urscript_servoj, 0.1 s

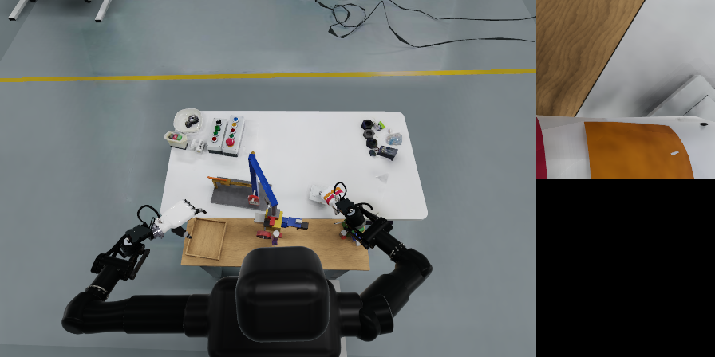R joints 40 -36 29 84 -125 24 -10, 446 -243 46, -14 18 -97, 85 53 -3, 94, tips -73 87 180, -76 204 194, -69 120 144, -87 119 134, -108 124 126. L joints 3 76 -61 -98 103 12 -32, 313 290 162, -17 -51 -84, 87 -47 11, 94, tips -2 115 175, -4 228 175, 17 144 132, 32 153 122, 53 161 116. Camera -15 8 1237, 44 1 -90, 1 -100 -1
servoj([0.6907, -0.6272, 0.5057, 1.4642, -2.1851, 0.4142, -0.1700]) # right
rq_move(0) # right
set_thumb([-0.073, 0.087, 0.180]) # right
set_index([-0.076, 0.204, 0.194]) # right
set_middle([-0.069, 0.120, 0.144]) # right
set_ring([-0.087, 0.119, 0.134]) # right
set_little([-0.108, 0.124, 0.126]) # right
servoj([0.0507, 1.3258, -1.0717, -1.7091, 1.7981, 0.2126, -0.5520]) # left
rq_move(0) # left
set_thumb([-0.002, 0.115, 0.175]) # left
set_index([-0.004, 0.228, 0.175]) # left
set_middle([0.017, 0.144, 0.132]) # left
set_ring([0.032, 0.153, 0.122]) # left
set_little([0.053, 0.161, 0.116]) # left

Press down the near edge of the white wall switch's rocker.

servoj([0.6964, -0.6354, 0.5118, 1.4763, -2.1786, 0.4241, -0.1714]) # right
